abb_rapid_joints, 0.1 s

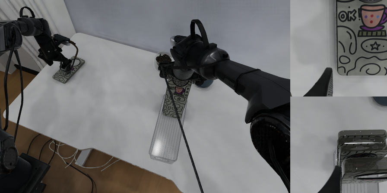R joints 40 125 -96 -22 46 48, 425 -20 231, 41 3 -91, 8 -100 0, 80. L joints 29 148 -110 0 54 34, 431 525 70, 0 2 -100, -12 -99 -2, 97. Camera 19 -41 713, 51 19 -84, 34 -94 0
T_ROB_R: MoveAbsJ [39.8,124.7,-95.7,-22.3,45.6,48.4], vmax, fine, tool0;
T_ROB_R: g_MoveTo 79.7;
T_ROB_L: MoveAbsJ [28.9,148.4,-110.0,-0.2,53.5,33.6], vmax, fine, tool0;
T_ROB_L: g_MoveTo 97.2;

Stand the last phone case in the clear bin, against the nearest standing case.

T_ROB_R: g_MoveTo 68.5;
T_ROB_L: MoveAbsJ [30.2,150.1,-111.9,-1.4,53.4,35.4], vmax, fine, tool0;
T_ROB_L: g_MoveTo 98.3;
